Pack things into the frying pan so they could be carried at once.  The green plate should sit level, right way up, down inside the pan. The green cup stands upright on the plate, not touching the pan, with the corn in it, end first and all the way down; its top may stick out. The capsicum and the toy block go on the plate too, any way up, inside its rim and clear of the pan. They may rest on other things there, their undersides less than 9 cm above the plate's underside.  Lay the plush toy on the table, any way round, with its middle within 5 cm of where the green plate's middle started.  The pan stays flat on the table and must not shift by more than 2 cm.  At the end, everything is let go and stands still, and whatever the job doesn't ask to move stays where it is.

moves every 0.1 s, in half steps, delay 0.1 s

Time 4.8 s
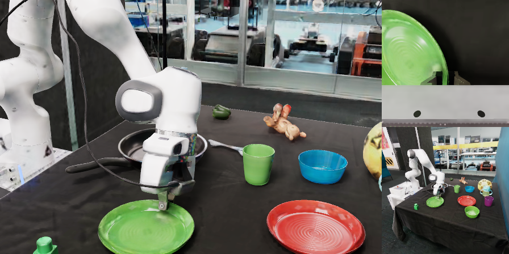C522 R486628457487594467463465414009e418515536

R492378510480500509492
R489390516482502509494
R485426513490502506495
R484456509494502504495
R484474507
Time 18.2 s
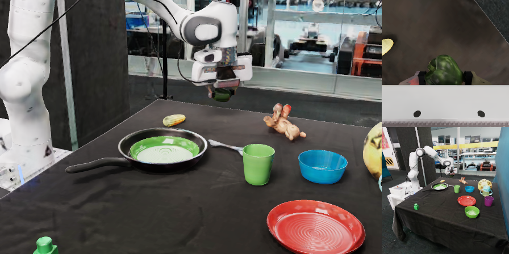C522 R525611599501600499407500464060e420512566

hold
R500504496
R500504496
R500504496
R500504498
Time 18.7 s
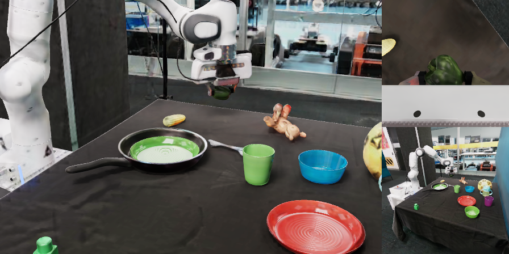C522 R525610599500600499407500462060e420512566

R500504500
R500504500
R500504502
R500504500
R500504500
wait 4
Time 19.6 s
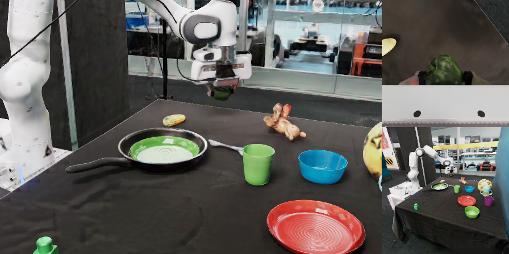C522 R525611599500600499407500462060e420511566

R495500482500496500490
R488500463500492500490
R472498425500482500490
R455492394500474498490
R438484365500468496490
R427478348500464494490
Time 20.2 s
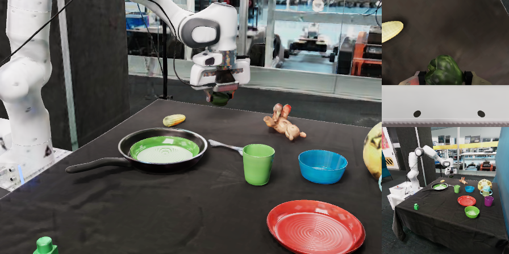C522 R522612588498600500412498453060e417510564

R419476344500462494490
R417476344500462494490
R417478348500462494490
R419480350500462494490
R421486352500460494490
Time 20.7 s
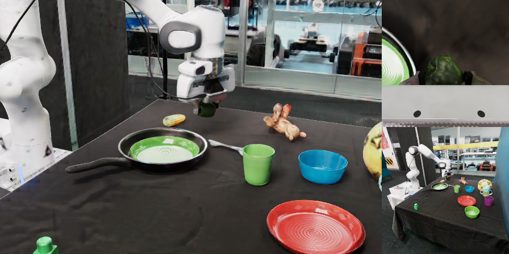C522 R510611558498600500427498432060e405506559

R425492352500458494490
R429506356500456494490
R430518363500454494490
R447540395500458494490
R459554426500464494490
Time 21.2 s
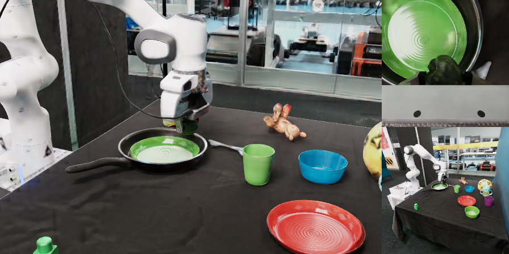C522 R497613528498600500449499414060e398504556

R480556467500476496490
R494556490500486496490
R506552498500494498490
R510548498
R512534497
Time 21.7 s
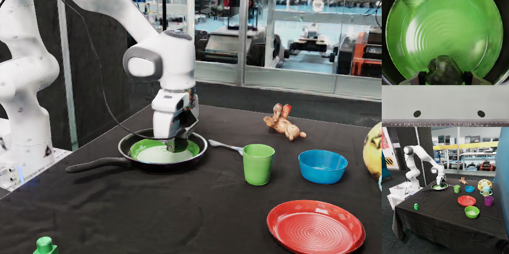C522 R492622522500600501460500408060e399504554

R512520499
R512510499
R512504499
R512502499
R512502499
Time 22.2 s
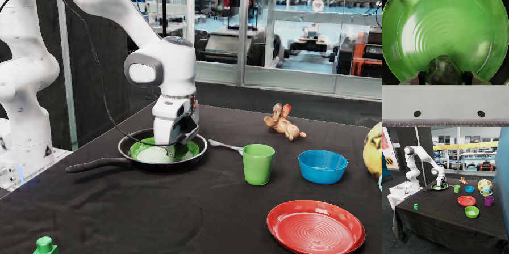C522 R492625522499600501460500408060e402505553

R510502498
R508504498
R506504498
R506502498
R504500498
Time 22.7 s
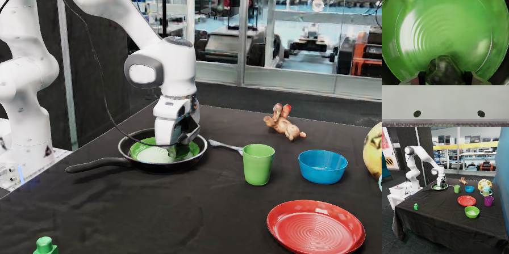C522 R493625522500600501461501408060e403505553

hold
hold
hold
hold
hold
R498500502500500500514
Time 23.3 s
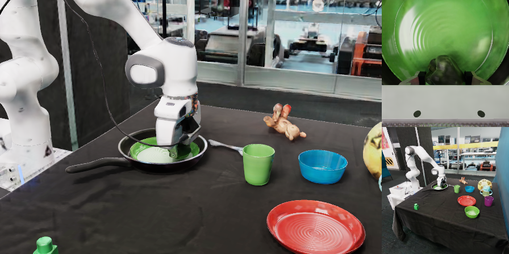C522 R493625522501600500461501408060e403505553

R498500502500500500512
R498500502500500500509
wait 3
R498478502
R498458502
R514422509500508500505
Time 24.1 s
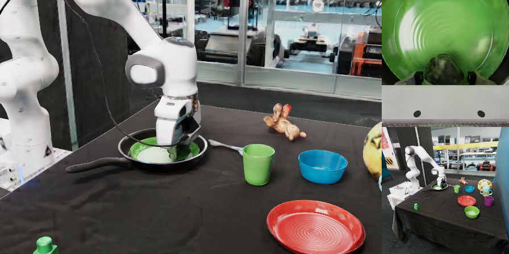C522 R494625521501600500461501408071e403505553

R527390517500516500505
R566388539500528500500
R597402559498538500500
R625432574498542502500
R641458577500542504500
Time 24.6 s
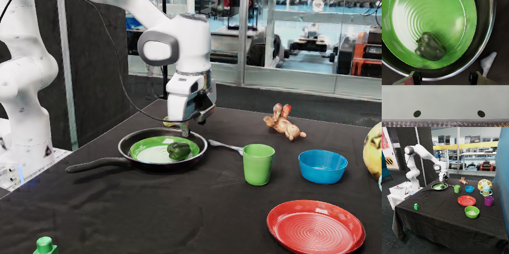C522 R504609526502600501450502413075e402505555

R655484569500542504500
R663500562500542506500
R667506560500542506500
R669504560500540506500
R669500560498540506500
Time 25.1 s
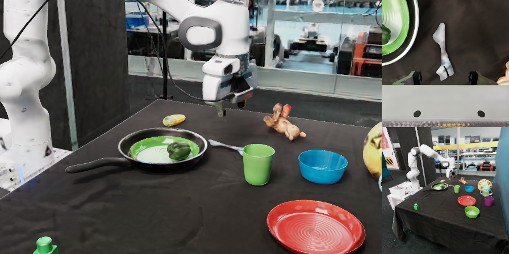C522 R531604542503600501431503427075e418511555

R669496560498542506500
R667494558496542506500
R670496556496542504500
R658504547496542504500
R646512539494540502500
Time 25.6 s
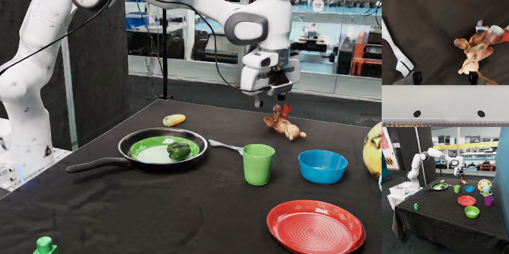C522 R559603556501600503417502444075e440527558

R605528517494530502500
R568538497494522502500
R537528482494516502500
R517510475494514502500
R507492476494512502500
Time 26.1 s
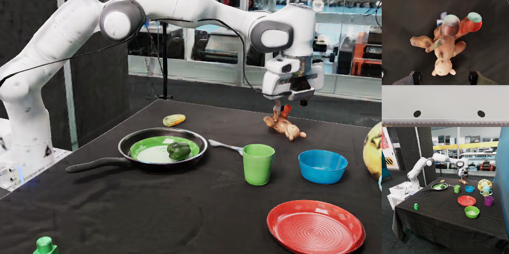C522 R575610563501600503411502454075e454545560

R501484478494512502500
R501484480494510502500
R499488480494510502500
R501492482494508502500
R501498484494506500500
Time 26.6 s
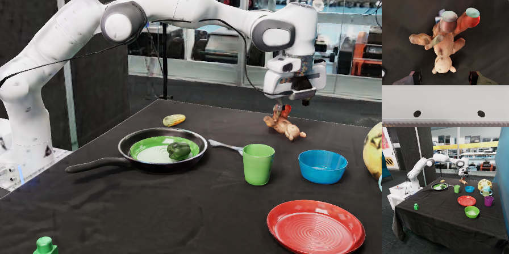C522 R575609562500600502410501457075e455546560

R500500490
R500504494
R500504496
hold
hold
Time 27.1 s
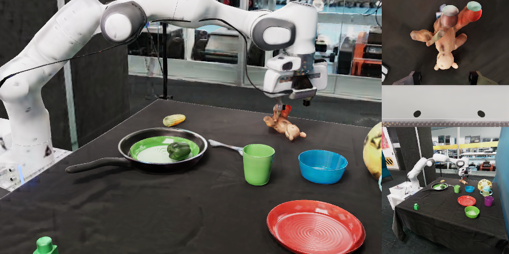C522 R575608560500600499409500459075e455546560

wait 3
R502520502
R502542502
R500574502
R500598502
R498594502
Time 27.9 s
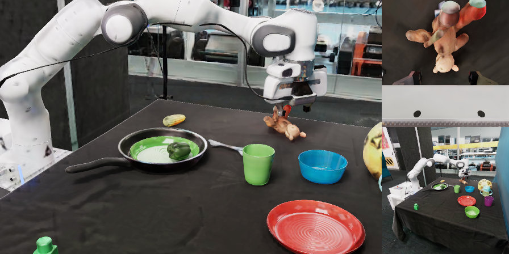C522 R576615560500600499409500459075e456547560

R498582502
R498558502
R498542502
R498520500
R498508500
